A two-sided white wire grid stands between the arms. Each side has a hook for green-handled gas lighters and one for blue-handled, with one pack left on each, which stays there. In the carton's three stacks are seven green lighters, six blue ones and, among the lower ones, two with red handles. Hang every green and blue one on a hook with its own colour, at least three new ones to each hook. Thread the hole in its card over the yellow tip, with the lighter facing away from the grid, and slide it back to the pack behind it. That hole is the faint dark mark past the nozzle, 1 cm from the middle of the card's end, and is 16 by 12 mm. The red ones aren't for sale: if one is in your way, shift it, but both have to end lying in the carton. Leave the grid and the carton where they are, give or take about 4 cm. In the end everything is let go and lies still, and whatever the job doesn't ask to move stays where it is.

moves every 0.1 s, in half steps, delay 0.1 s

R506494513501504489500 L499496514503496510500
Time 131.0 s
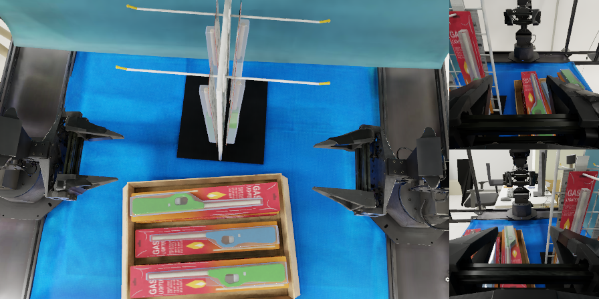C574 R538650287400499508508501600070 L456651290600500495495503400071

R513490525502508477500 L495494528504490520500
R522478539505512472500 L490484545509486526500
R529468544507512471500 L487474550512484527500
R534470550503512469500 L479472556512484529500
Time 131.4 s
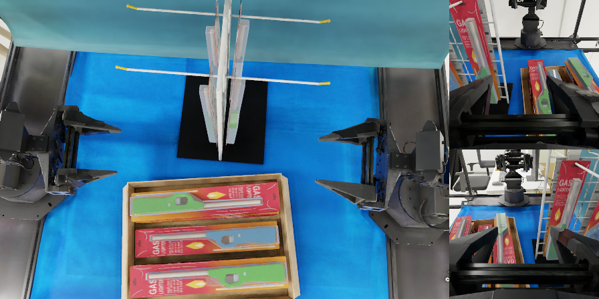C574 R541651292403517516515494599070 L455652295599516503501507400071

R536470553496514470500 L473472562510484531500
R528472549487510482500 L477474556501488523500
R518478543488506489500 L484476547494490515500
R505484540486502499500 L495476538491496505500
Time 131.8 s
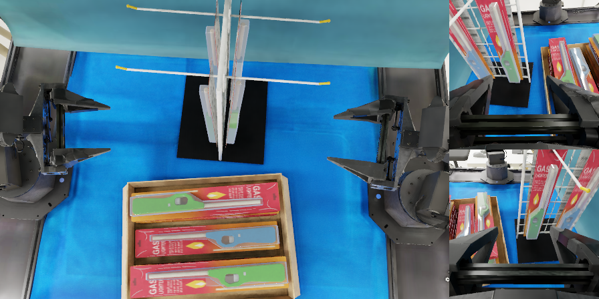C574 R546650301408532521520491598070 L451652304594532511507515401071

R498488541487500503500 L504480533491500502500
R492490546489498509500 L511482538491500495500
R488490551490496513500 L515482540491502492500
R489492559491492518500 L519482547491504489500
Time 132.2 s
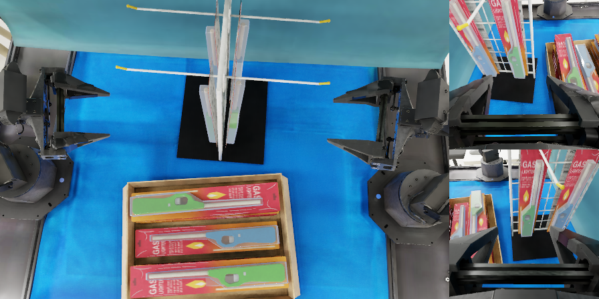C574 R546650309408534520519496598070 L451651310593536510506513401071

R493490566492490522500 L519484554491506486500
R498492572496490529500 L517484567489510481500
R502492577498490535500 L515482577489512475500
R502490553497492528500 L511478556492508478500
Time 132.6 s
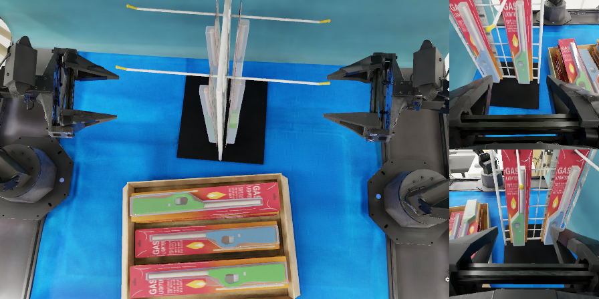C574 R546651322404523514514498599070 L454652320595531504501508400071

R509494542497494528500 L502476553492508475500
R511496538502494530500 L498478551495512475500
R516498541502496530500 L492478559495510473500
R513496531500498521500 L493478545498506478500
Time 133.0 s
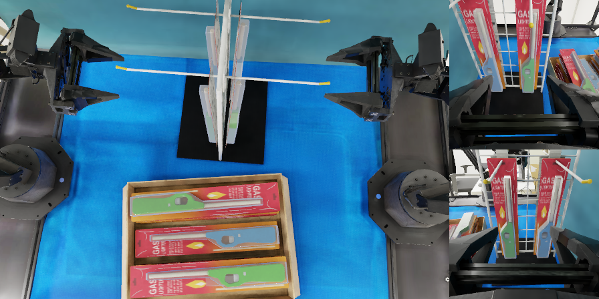C574 R547652331401508511511500599070 L454652330598521496495503400071

R506492513500498513500 L493478532499506480500
R503490500501498507500 L490478529500504482500
R501488494502498506500 L489478527500504482500
R501486494 L491480526502502483500
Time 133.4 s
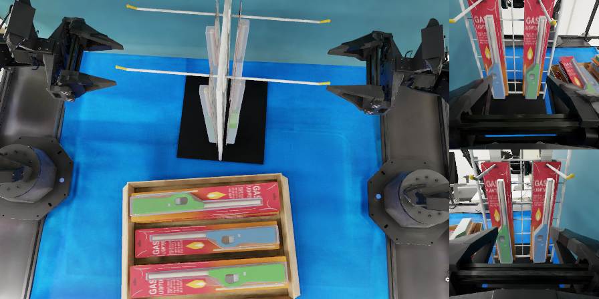C574 R548653335401502510510501599070 L452652336599512492492500400071

R502488496 L492480522503502485500
R500488497 L493480519503502485500
R499490496 L491478521504500486500
R500492497 L491478521504500486500
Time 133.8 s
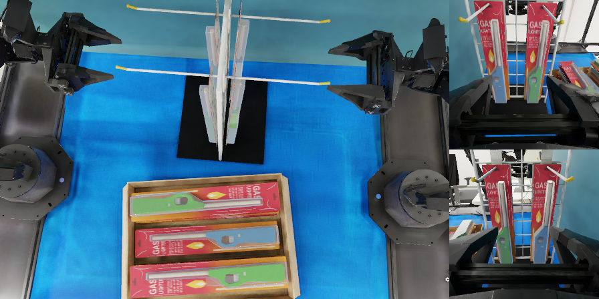C574 R548652334401501510510501599070 L451651339599506490490500400071

R500494497 L493480516504500489500
R500496497 L495482509504500492500
L497480505505500493500
L497480505505500493500
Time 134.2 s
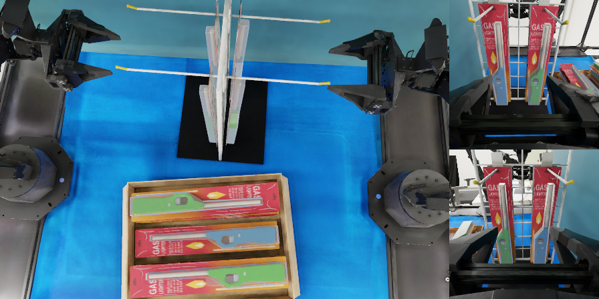C574 R548651334400500510510500600070 L450651340599503489489499401071

L497482505505498493500
L498486504505498496500
L498490501
L500492500
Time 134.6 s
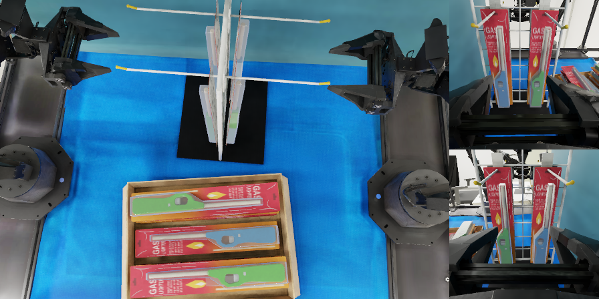C574 R549651334400500510510500600070 L450650341599501490490501401071

L500494500
hold
hold
hold
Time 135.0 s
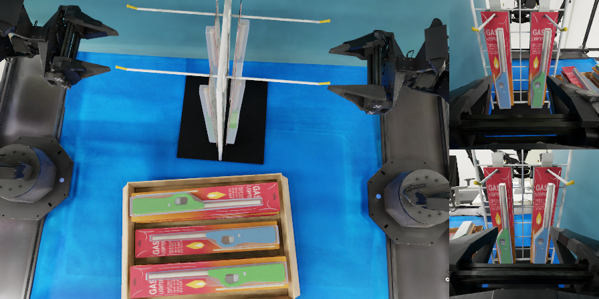C574 R549651334400500510510500600070 L450649341599501490490502401071

hold
hold
L508504485496504511480
L517510470495508522480
L522512455496512532489
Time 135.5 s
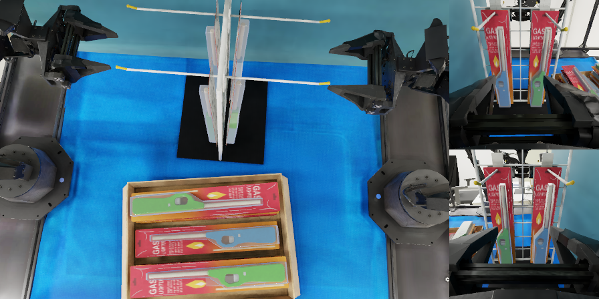C574 R549651334400500510510500600070 L450649340599505490490500401057

L524516448495514538500
L522518445496512542500
L521520444498510544500
L519520442499510543500
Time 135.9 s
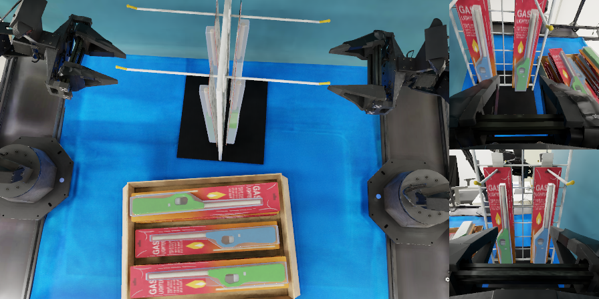C574 R549651334400500510510500600070 L455652332595527483484492402051

L518520441499510543500
L515524437500510544500
L514526436503508544500
L513530437500508544500
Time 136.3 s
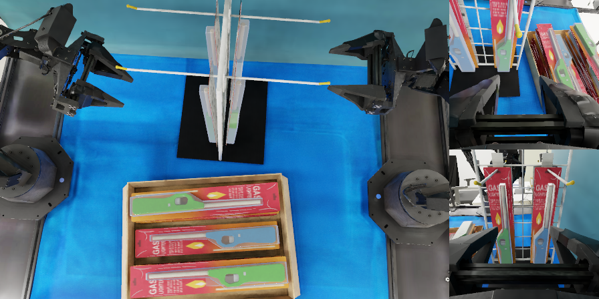C574 R549651334400500510510500600070 L458656321583550477482485403051

L514530439500506544500
L515532443502506543500
L518536443503506544500
L522536445503506544500
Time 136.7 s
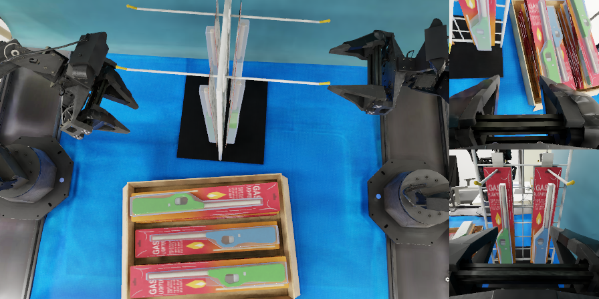C574 R549651334400500510510500600070 L461662308564572473485477404051

L526536447506504545500
L534534448508502543500
L539534447510502544500
L542534444515502542500
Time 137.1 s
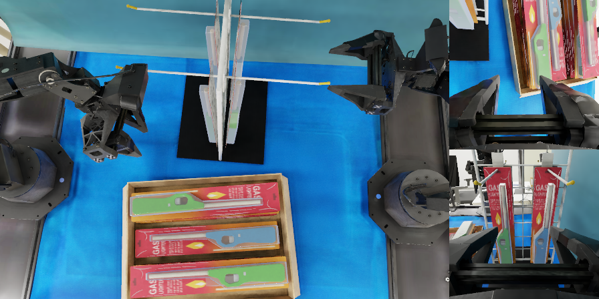C574 R549651334400500510510500600070 L465668299544586473491475404051

L543534443518500540500
L532522460515502524500
L532524463516500523500
L536528459519496526500
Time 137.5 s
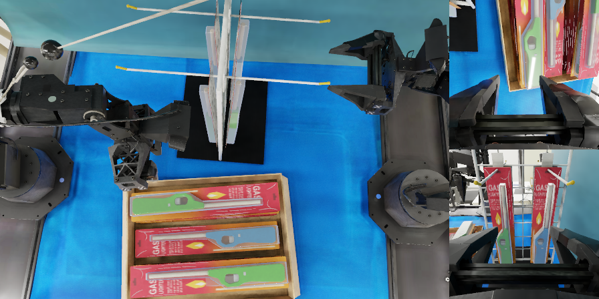C574 R549651334400500510510500600070 L471674290524595480497480402051

L529524460517498520500
L527528457518500519500
L526532465518496519500
L524532467518496519500
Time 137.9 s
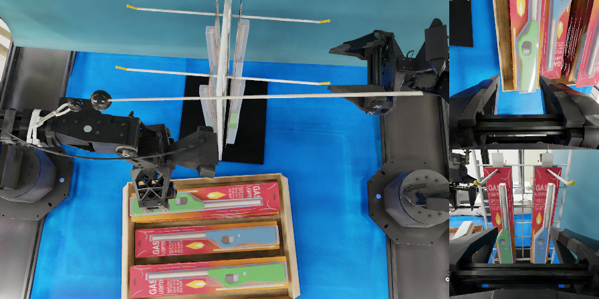C574 R549651334400500510510500600070 L476679283511599489503488401051

L517532473516500513500
L513528484512500505500
L508524491510500502500
L509520495508500501500
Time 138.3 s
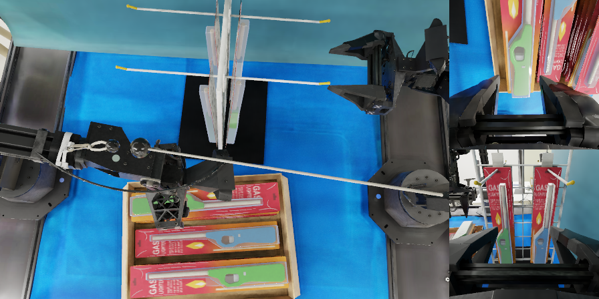C574 R549651334400500510510500600070 L478686278502600495506495400051

L509516495506500501500
L508514494
L507510496506500498500
L506510495507500499500
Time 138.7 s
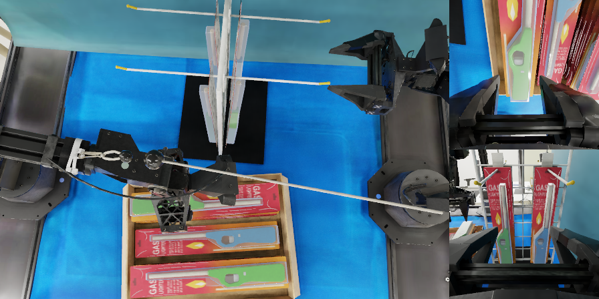C574 R549651334400500510510500600070 L479689277499600497507497400051

L506512495507500499500
L505506496
L504500499
L504498502
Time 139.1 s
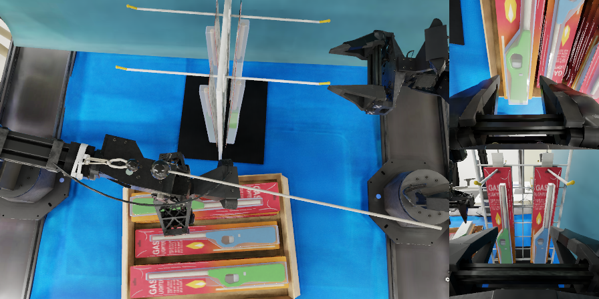C574 R549651334400500510510500600070 L479691276498600499508499400051

L504498502
L504498502
hold
hold
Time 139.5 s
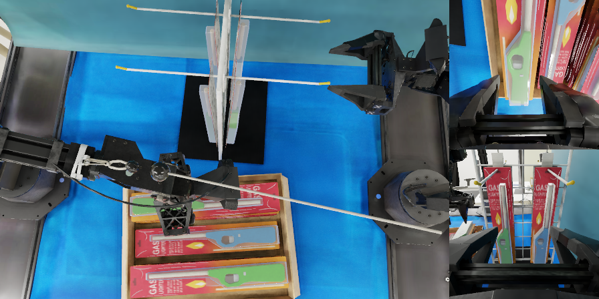C574 R549651334400500510510500600070 L480692276499600500507500400051

hold
hold
hold
L499520498499504490500
L494538499502506483500
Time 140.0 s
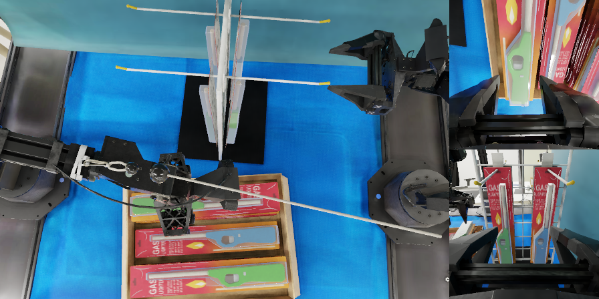C574 R549651334400500510510500600070 L480692276500600500507500400051

L489542499502508483500
L489534499501506489500
L490530503
L491526502
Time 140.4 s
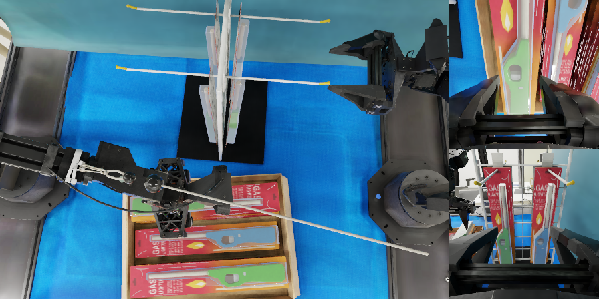C574 R549651334400500510510500600070 L480698276509600501504500400051

L491524502
L491524502
L491526502
L491524502
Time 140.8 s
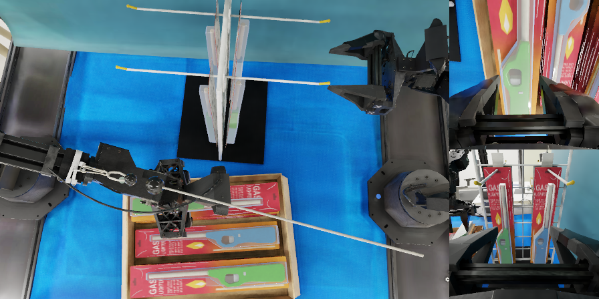C574 R549651334400500510510500600070 L481701276511599500504500400051

L490526503
L491526502
L490524503
L488518502
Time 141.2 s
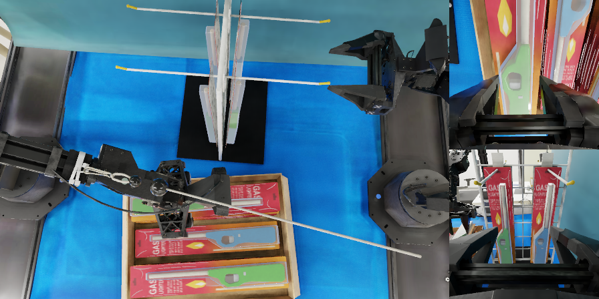C574 R549651334400500510510500600070 L481703276511599500504500400051

L490514503
L487514503
L487514503
L490512503
L494508502
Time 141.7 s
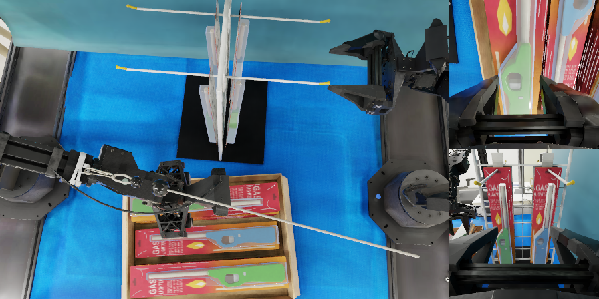C574 R549651334400500510510500600070 L480704276510599501504500400051

L494506502
L496504501
hold
hold
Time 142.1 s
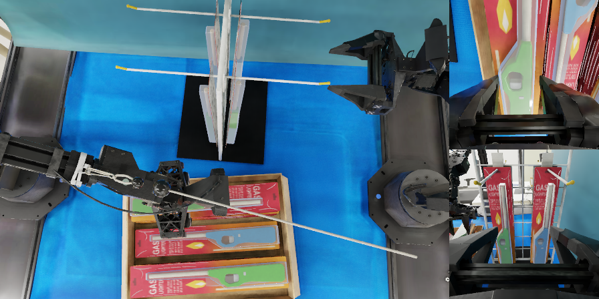C574 R549651334400500510510500600070 L479705276509600501504500400051

hold
R489508483497492490480 L500502500500500500460
R477514467493486480480 L500500500500500500460
R466516450494480471489 L500500500500500500463
R460514440497476469500 L500500500500500500465
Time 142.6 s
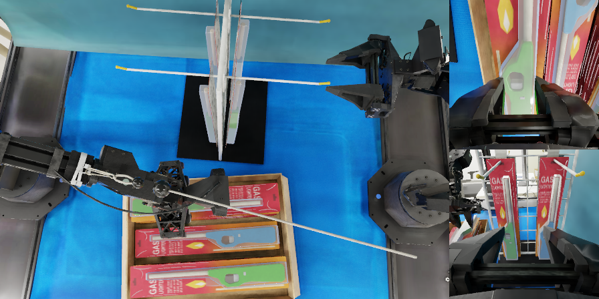C574 R547654331401509506506504600051 L479705276509600501503500400036

R461516438499476467500 L498470501500500500465
R465516436499478464500 L500440503500500500465
R465518433499478464500 L483434520487498503490
R466516432500476463500 L472438539474494503490
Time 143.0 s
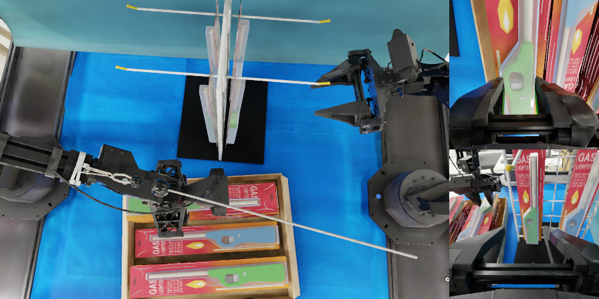C574 R541659320405530492494508599050 L477702276505600501502500400036

R468516433499478464500 L457462554467490504490
R469514438500480466500 L443484556463490505490
R476508455502484477500 L454494536471492503490
R475506458502486477500 L451496525470496499490
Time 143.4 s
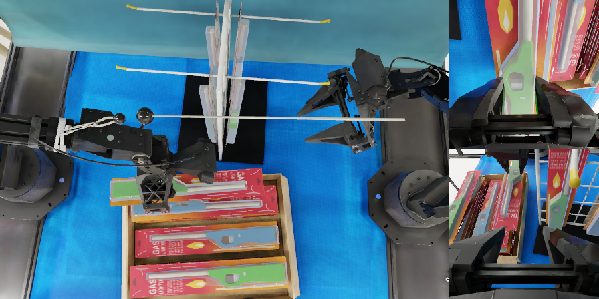C574 R536663307415549479483514598050 L469698285501598483505483402036

R470508455500486472500 L439500520468502496490
R473506458501486476500 L449498520472500495490
R466506453501484476500 L446500517470500492490
R460506450501486470500 L435504507466506487490
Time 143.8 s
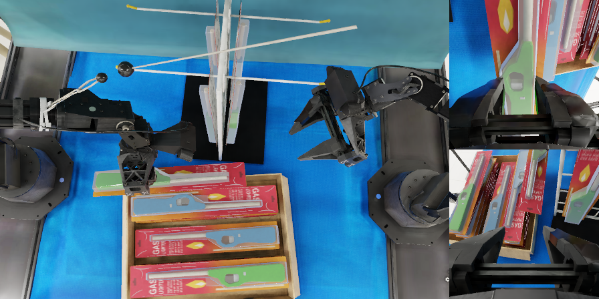C574 R532666300427562472479519596050 L460699289502594466502466406036

R467504460502488477500 L451502504474502491490
R461502454505488478500 L456504500476500486490
R456502451505490472500 L451508497473504481490
R462500451505490478500 L460504499476502484490
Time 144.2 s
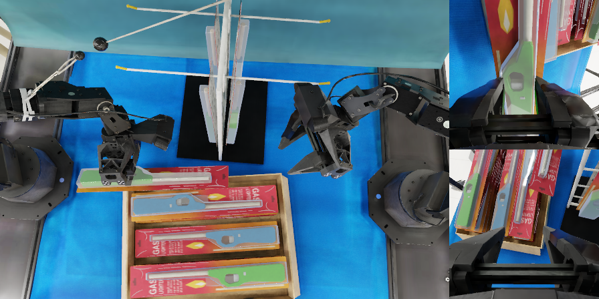C574 R526669291443575467478524594050 L449700289507586450493450414036

R461500447506490479500 L469504500479496481490
R457500445508492475500 L469508497478496477490
R457498445508490478500 L473508499480496480490
R456500438510492478500 L478506502482492479490
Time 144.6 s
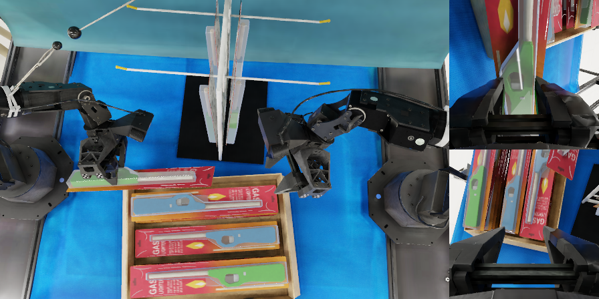C574 R521671283456583466478526594050 L443701290516579441486443419036

R453500435512494477500 L482504500482490476490
R456500432510494478500 L483504501484490474490
R460502427513496478500 L487502503487490475490
R461504428515498480500 L491498505487488475490
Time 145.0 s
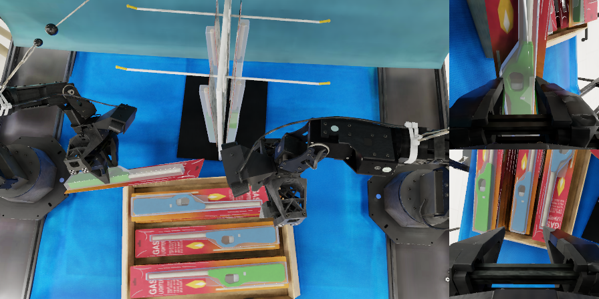C574 R514674271473592471482525595050 L439702291530570436479439423036

R462506427516498482500 L491496505487488475490
R466510425517500483500 L492494506488486473490
R469512422520500483500 L496490508490486472490
R471514425518500485500 L498490510490486472490
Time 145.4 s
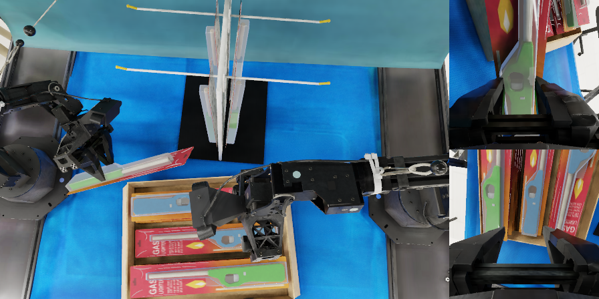C574 R509678260486597479486519597050 L437702292543563435474440425036

R477518426518502485500 L499486511493486472490
R478524427520504486500 L500484513493486472490
R483524433519504489500 L502484512493486472490
R487534441516502494500 L503482513494484471490
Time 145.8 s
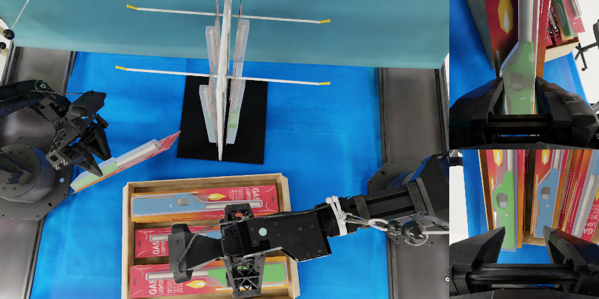C574 R506685249499600490491509599050 L436700295557553437468444423036

R490546451513502497500 L503480516494482468490
R492536465510502499500 L503482516494486474490
R492512478505500503500 L503482519497484471490
R490492488502500506500 L505480522500480466490
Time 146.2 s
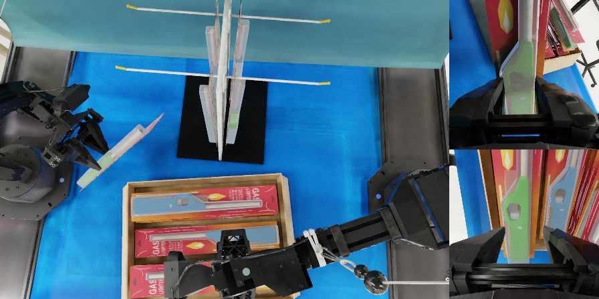C574 R506694242506600498494502600050 L436697299570543443465451420036

R491482492501498507500 L506480529500474463490
R491480492501498507500 L506482532500472463490
R492482494499498508500 L508482535505472465490
R494482492499498508500 L511484538506470466490
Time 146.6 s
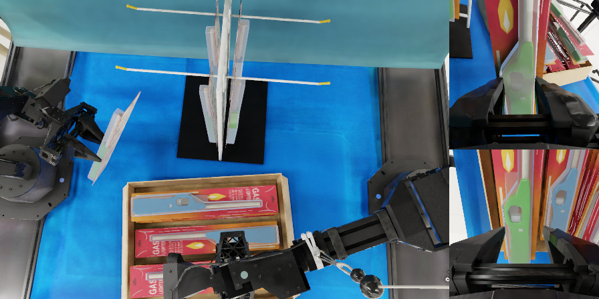C574 R506695242506600499494502600050 L436694304584530455466464413036

R495484494499498506500 L515480542508470470490
R498484494 L516478544510470471490
R497486497 L518474550512472471490
R499488498 L521472553515474472490
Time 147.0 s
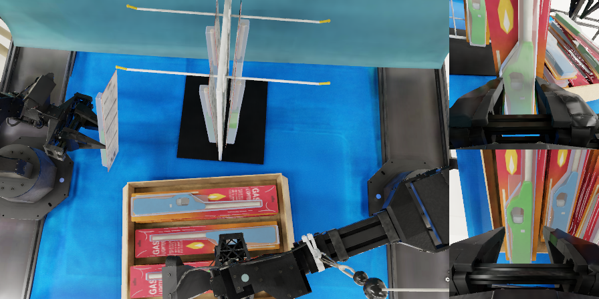C574 R505694241504600499493501600050 L439691312594517471475479406036

R500492503 L522470552515476474490
R500492500 L523470549515480477490
L517478533508488485490
L516480528508490488490
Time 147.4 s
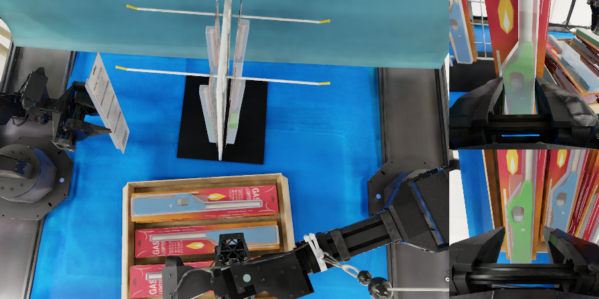C574 R505693241503600499493502600050 L442687320599507485485492401036

L516482528509492489490
L517480527509492489490
L514484520506494492490
L513492513
